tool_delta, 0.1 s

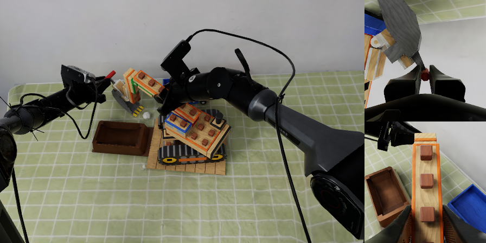R -77 526 422, -64 64 43, 56 0 83, 31. L -263 592 529, 56 35 76, -83 13 55, 12. Camera 711, -4 84 54, 100 5 0

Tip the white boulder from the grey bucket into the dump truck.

R497501504500499500496 L501498501501500501495
